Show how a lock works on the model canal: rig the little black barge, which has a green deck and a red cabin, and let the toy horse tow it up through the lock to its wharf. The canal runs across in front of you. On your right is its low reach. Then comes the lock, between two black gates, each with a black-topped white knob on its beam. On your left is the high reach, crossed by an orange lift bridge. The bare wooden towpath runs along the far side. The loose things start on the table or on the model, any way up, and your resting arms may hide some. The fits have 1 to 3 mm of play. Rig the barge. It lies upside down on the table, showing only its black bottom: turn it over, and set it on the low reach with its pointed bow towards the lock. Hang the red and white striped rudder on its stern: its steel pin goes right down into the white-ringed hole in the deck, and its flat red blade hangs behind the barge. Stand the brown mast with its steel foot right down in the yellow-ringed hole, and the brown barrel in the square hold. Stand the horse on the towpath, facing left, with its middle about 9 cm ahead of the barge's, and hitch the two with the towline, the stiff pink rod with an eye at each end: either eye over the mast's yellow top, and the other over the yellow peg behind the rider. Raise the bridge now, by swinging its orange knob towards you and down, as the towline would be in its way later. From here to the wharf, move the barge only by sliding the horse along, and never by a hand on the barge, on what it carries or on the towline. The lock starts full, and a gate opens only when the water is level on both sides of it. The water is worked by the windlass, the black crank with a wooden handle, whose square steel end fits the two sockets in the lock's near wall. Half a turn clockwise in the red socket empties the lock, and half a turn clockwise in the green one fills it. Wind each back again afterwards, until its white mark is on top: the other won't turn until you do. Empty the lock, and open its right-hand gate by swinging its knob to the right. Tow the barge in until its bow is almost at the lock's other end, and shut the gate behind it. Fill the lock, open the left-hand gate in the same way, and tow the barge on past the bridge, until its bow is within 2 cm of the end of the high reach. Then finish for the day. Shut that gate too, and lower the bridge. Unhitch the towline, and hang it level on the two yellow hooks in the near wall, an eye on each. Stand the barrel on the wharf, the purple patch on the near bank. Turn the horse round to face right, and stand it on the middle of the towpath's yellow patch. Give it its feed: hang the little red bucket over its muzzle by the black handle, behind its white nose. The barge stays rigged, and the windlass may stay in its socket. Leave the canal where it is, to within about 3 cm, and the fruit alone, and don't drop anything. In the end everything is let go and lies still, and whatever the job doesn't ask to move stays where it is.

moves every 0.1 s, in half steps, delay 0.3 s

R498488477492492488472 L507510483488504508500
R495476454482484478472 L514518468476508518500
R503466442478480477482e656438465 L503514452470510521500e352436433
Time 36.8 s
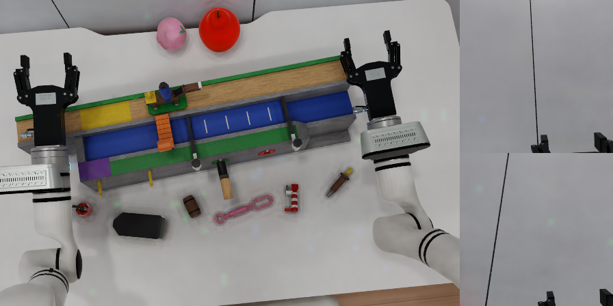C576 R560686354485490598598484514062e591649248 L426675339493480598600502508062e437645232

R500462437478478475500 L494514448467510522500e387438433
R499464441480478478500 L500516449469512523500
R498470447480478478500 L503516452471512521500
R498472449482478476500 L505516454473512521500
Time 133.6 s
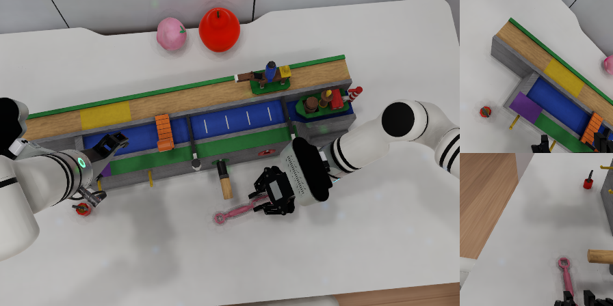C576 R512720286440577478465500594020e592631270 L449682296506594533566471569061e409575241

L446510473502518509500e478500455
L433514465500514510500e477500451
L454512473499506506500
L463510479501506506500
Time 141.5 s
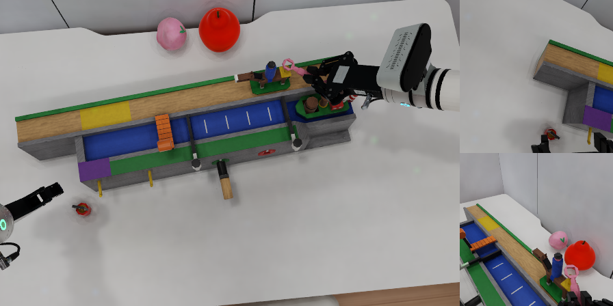C576 R533688337426558535542499591010e613628259 L425689282501594534585481550061e401573223

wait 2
R498504500
R498508500501500504491
R500508500
R502510498
R502508498
R502506498
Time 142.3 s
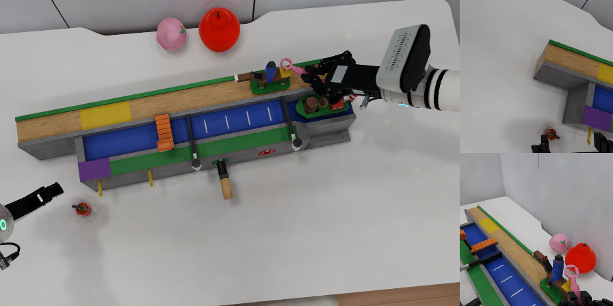C576 R532688337425556535542499591010e612629259 L425689282501594534585481550061e401573223

R502508498
R502510500
R502512500
R500512500
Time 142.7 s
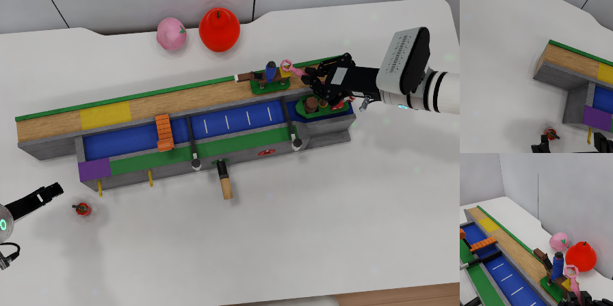C576 R532689337425556535542499591010e611630259 L425689282501594534585481550061e401573223

R500512500
R500512500
R500514500
R498512498
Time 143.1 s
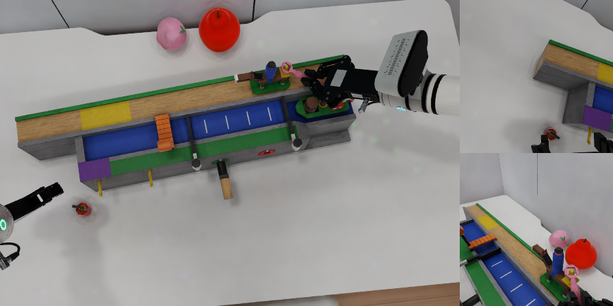C576 R533692337425556535542500591010e610631259 L425689282501594534585481550061e401573223

R500508498
hold
hold
hold
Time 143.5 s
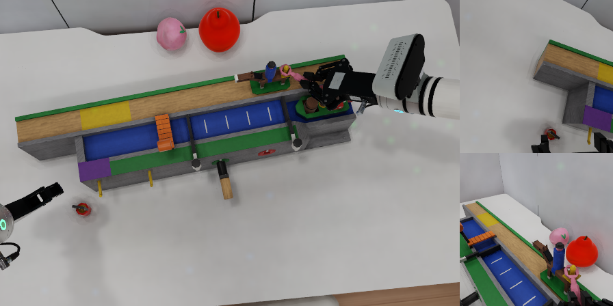C576 R532694337425556535542500591010e609632259 L425689282501594534585481550061e401573223

hold
R500500500498502500514
R500500500498502500509
R500502500500500498507
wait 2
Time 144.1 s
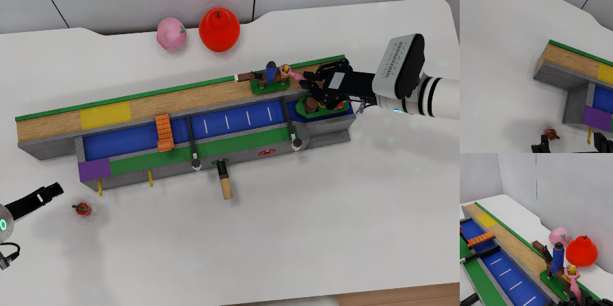C576 R532694337425556535543501590015e609632259 L425689282501594534585481550061e401573223

hold
R509494496 L526498511504506503473
R516488493 L555496523507510507473
R522486492 L576496529508516510483
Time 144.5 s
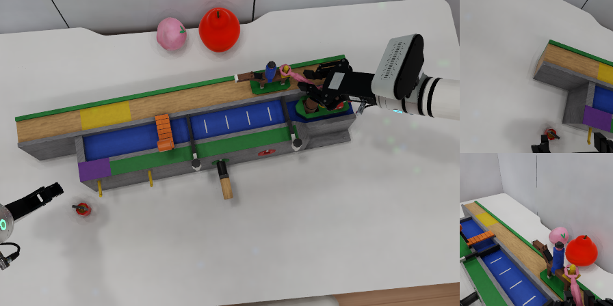C576 R532694337425556535543500590019e609632259 L425689282501594534585481550061e401573223

R513490494 L550498518505512507500
R514490492 L551498520505510505500
R518486489 L558496527509510508500
R525484488498502500500 L579496532509516508500
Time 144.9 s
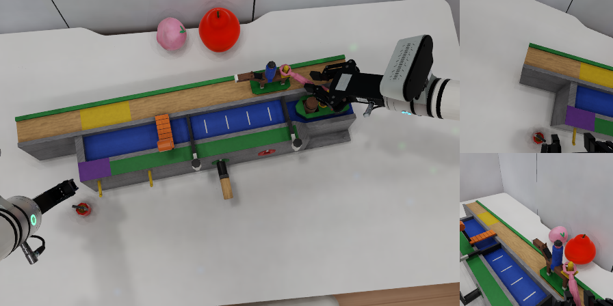C576 R535692336425556535543500590019e612631257 L434688286498593538588484544036e401579229

R515490495 L551498518505510505500
R518492489497504495500 L553496519505510505500
R526492481493506495500 L561496524506510509500
R535492478495504493500 L582494528508516510500
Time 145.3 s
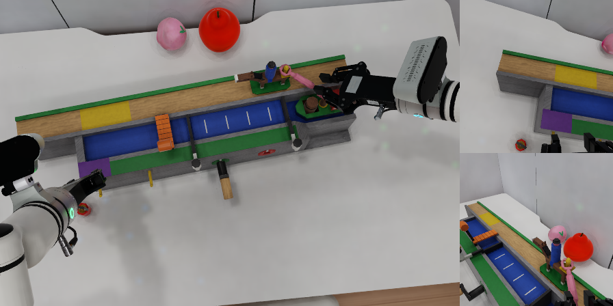C576 R539690334426557535543501590019e617629254 L445687291496590543592487537036e406587240

R523496486497504495500 L556498517505512507500
R529496479493506493500 L554498515505510507500
R537494468490510488500 L559496520506508509500
R545494468491510486500 L577494523506514509500
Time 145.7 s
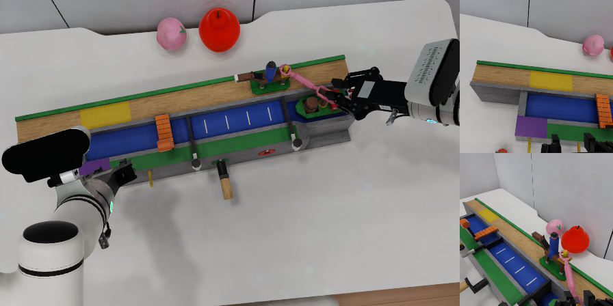C576 R544689331429561536547503588019e621625252 L455686295493588547595491531036e413592249

R548492462489512486500e535456476 L567502523506512509500
R557492458485516483500e534448474 L559508524505510507500
R541490465491510486500 L543508519503508505500
R544492464491510486500 L525514517501506504500
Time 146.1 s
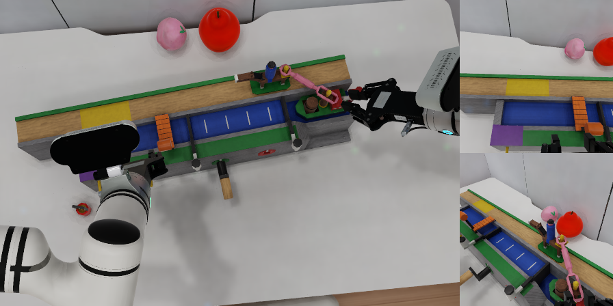C576 R553688324438570536556507583019e628616248 L467685300489585552597497524036e425597259

R553496457487516483500 L513522517
R545496466491512486500 L509518514
R544496464492512486500 L506520511
R553500457489518484500 L499524514e499528494
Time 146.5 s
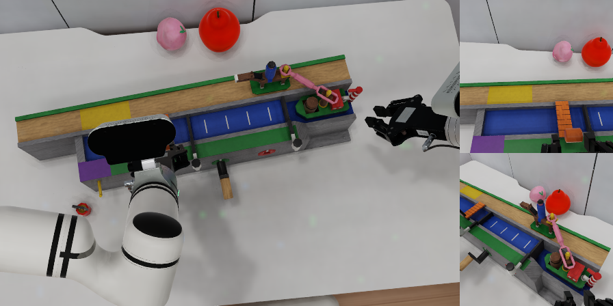C576 R561686317448578535564509576019e633608245 L472688304488584553598500521036e432600263

R542500463491512486500 L500520510e497528493
R541504465491512486500 L500512500500500500483
R546510462491516486500 L502506498500500500483
R544510462491514486500 L502502498500500500490
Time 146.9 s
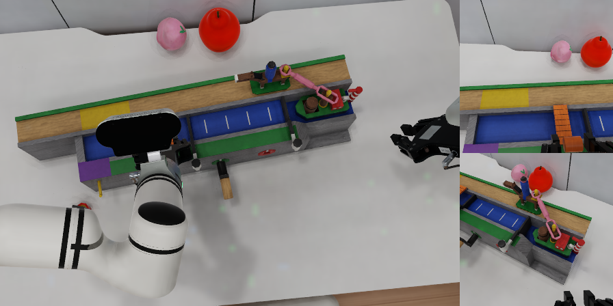C576 R571686308461586534574507567019e636597241 L472692307488584553598500521036e432604263

R523504478496506491500
R518506483497504493500
R520510481495508495500
R522510480495508493500
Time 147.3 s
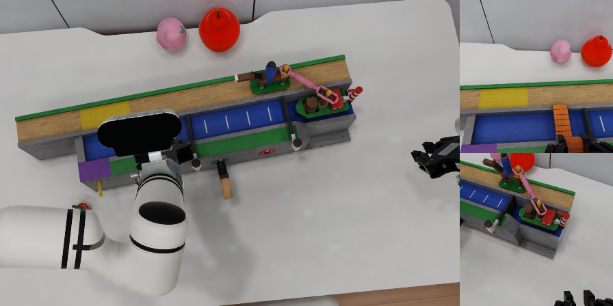C576 R579688302472591532580504560019e636592239 L473692307489584554598500520022e432605262

R517508485497506493500 Le497512495
R511506486497504495500 Le495512495
R511506488
R512506490498504498500
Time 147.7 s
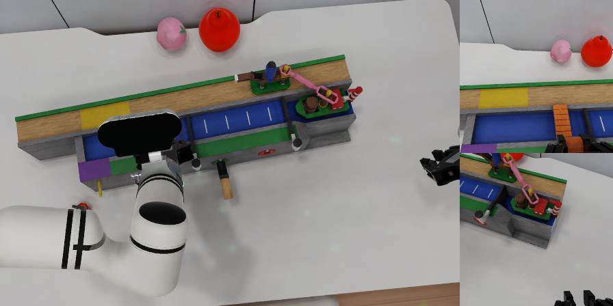C576 R583689299478592531583501555019e636591238 L473692307489584554598500520022e432605262

R512506490497504495500
R510504490497504495500
R505502495
hold
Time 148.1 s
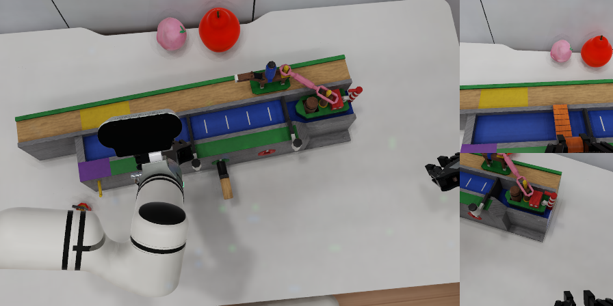C576 R585690297480593530585501553019e637590238 L473692307489584554598500520022e432606262

hold
hold
hold
L502504492
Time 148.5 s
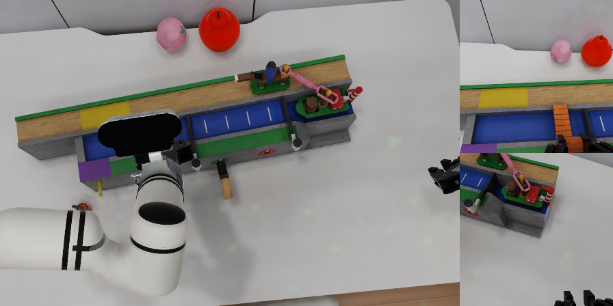C576 R586691296482594530585500552019e636590238 L473692307489584554598500520022e432607262

L503506484
L504508480
L504510480
L503512482
L503512484
L503512486
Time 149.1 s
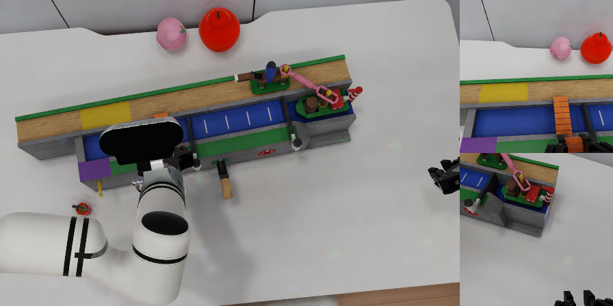C576 R586691296482594530585500552019e636590238 L473693304489584554598500520022e432608262

L500512488
L500512490e498528487
L502512490e496530487
L500516490
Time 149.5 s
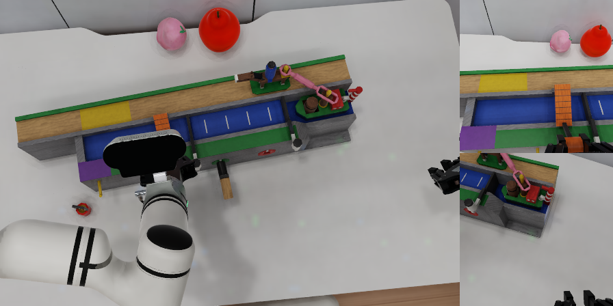C576 R586691296482594530585500552019e636590238 L474696301489584553598500520022e433611261

L500518490
L500518492
L500518492
L499518494
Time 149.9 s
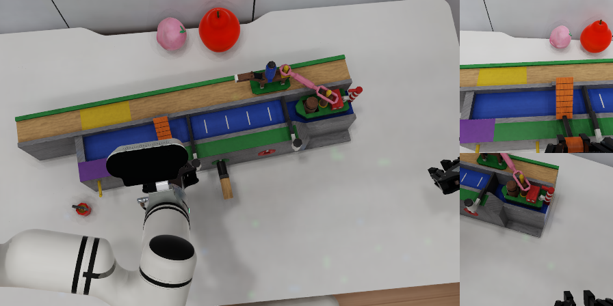C576 R586691296482594530585500552019e636590238 L474699299489584554598500520022e433615260

L499518496e499526485
L498512498e497522485
L498512498
L498512498
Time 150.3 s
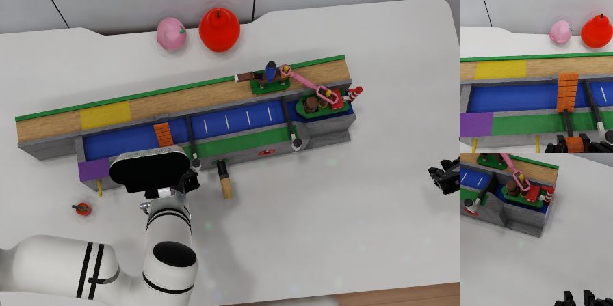C576 R586691296482594530585500552019e636590238 L475703298489584554598500520022e434618258

L498512498
L498512500
L498514500
L498514500
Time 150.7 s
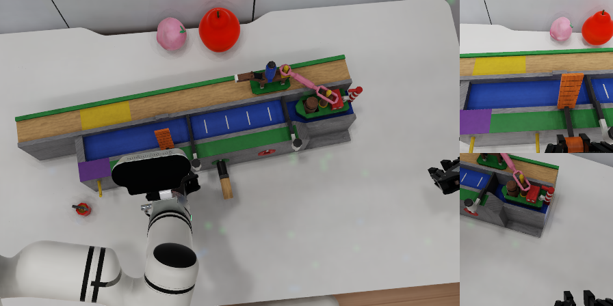C576 R586691296482594530585500552019e636590238 L475705298489583554598500520022e433621257

L498508500
L498504500
hold
hold
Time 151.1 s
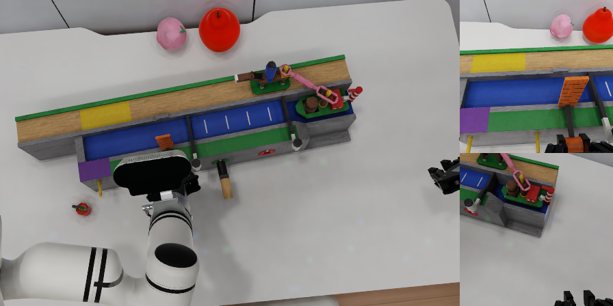C576 R586691296482594530585500552019e636590238 L475707298489583554598500520022e434622256

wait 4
L498502500500500500506
L498502500500500500506
L500500500500500500505
hold
hold
hold
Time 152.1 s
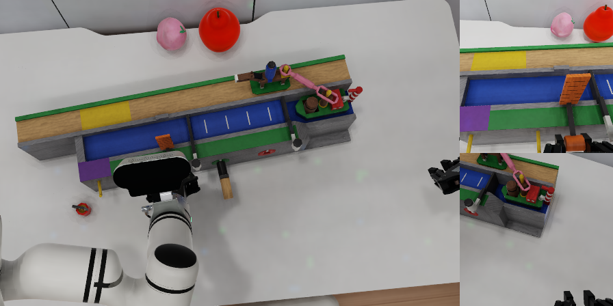C576 R586691296482594530585500552019e636590238 L474707297489584554598500520027e433622256

hold
L502486492
L503474484
L506472481
L508472479498500500500
L519478475493500495500
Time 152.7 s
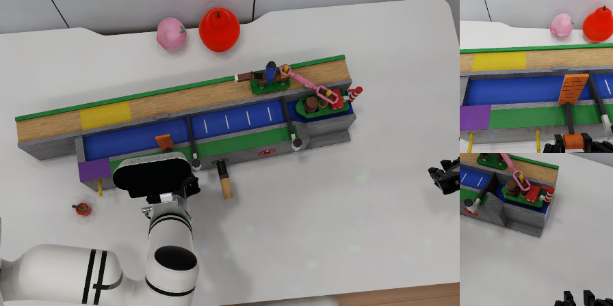C576 R586691296482594530585500552019e636590238 L475705295489584554598500520028e434622256

L528484473491502492500
L536492470486502489500
L549500469480504486500
L553504480480504486500
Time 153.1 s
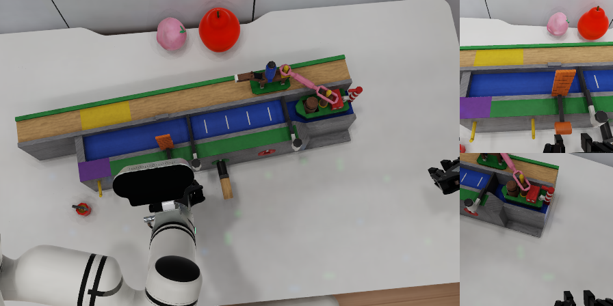C576 R586691296482594530585500552019e636590238 L478701291491586551598498520028e434621257

L545506490482502486500
L538506495484502487500
L519504498491500494500
L513502507493500497500
